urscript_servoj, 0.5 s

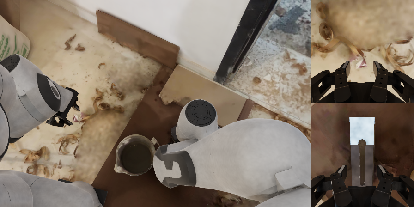R joints 2 -1 30 -171 4 170 121, 272 -72 42, 0 0 -100, -67 74 0, 58. L joints 1 -4 23 -169 -24 157 101, 274 334 48, -2 -22 -98, -99 16 -1, 45. Camera 59 -19 946, 34 8 -94, 24 -97 0
servoj([0.0285, -0.0239, 0.5228, -2.9789, 0.0621, 2.9603, 2.1039]) # right
rq_move(81) # right
servoj([0.0171, -0.0714, 0.4002, -2.9464, -0.4226, 2.7371, 1.7608]) # left
rq_move(119) # left

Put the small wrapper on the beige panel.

servoj([0.0936, -0.1787, 0.5048, -2.9886, 0.2784, 2.8206, 1.9367]) # right
rq_move(76) # right
servoj([-0.0207, 0.0780, 0.3656, -2.9007, -0.6705, 2.7980, 1.9597]) # left
